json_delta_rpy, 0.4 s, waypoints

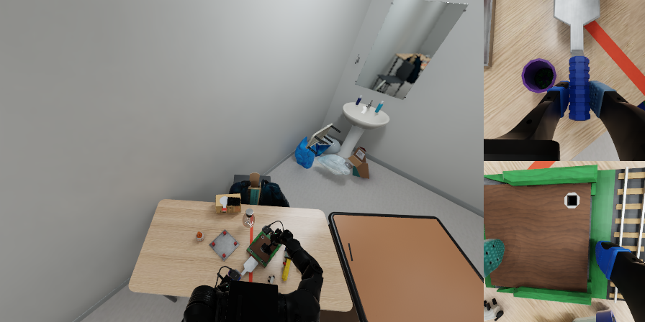R 353 -114 61, 11 36 -93, 75 -64 -16, 94. L 151 66 60, 44 -37 -82, -65 -76 -1, 20. Camera -75 47 1195, 70 1 -72, 4 -100 2

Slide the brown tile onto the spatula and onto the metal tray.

{"right": {"position": {"x": -4.8, "y": 4.9, "z": -8.5}, "rotation": {"roll": -0.2, "pitch": -0.3, "yaw": 0.7}, "grip": 1.00}, "left": {"position": {"x": -0.1, "y": -1.7, "z": 0.4}, "rotation": {"roll": 0.2, "pitch": 0.4, "yaw": 0.8}, "grip": 0.00}}
